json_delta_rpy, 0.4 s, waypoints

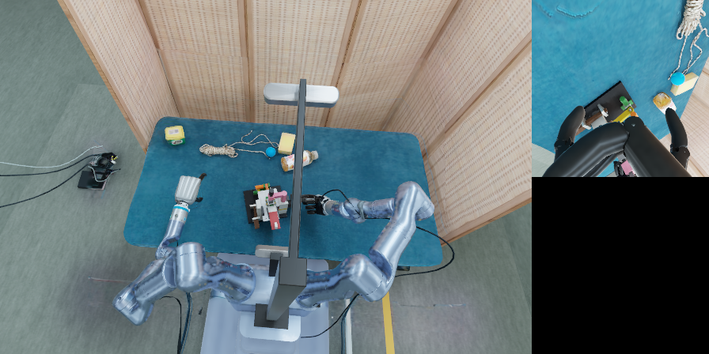R 376 -83 140, 45 89 9, 52 -18 -84, 88, tips -41 83 131, -51 153 137, -53 87 95, -55 85 65, -70 83 53. L 369 316 178, 37 -51 -77, 86 -11 49, 87, tips 29 82 135, 43 154 140, 38 76 82, 48 74 63, 62 70 51. Camera -155 32 1297, 47 2 -88, 8 -100 2

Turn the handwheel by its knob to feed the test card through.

{"right": {"position": {"x": -9.8, "y": -2.6, "z": 3.0}, "rotation": {"roll": 0.0, "pitch": -0.2, "yaw": 0.2}, "grip": 1.00, "thumb": {"thumb_x": 0.2, "thumb_y": 0.7, "thumb_z": -0.5}}, "left": {"position": {"x": 0.0, "y": 0.0, "z": -0.1}, "rotation": {"roll": 0.1, "pitch": -0.1, "yaw": 0.0}, "grip": 0.95, "thumb": {"thumb_x": -0.2, "thumb_y": 0.7, "thumb_z": -0.5}, "index": {"index_x": 0.1, "index_y": -0.9, "index_z": 0.1}, "little": {"little_x": -0.1, "little_y": 0.0, "little_z": -0.1}}}
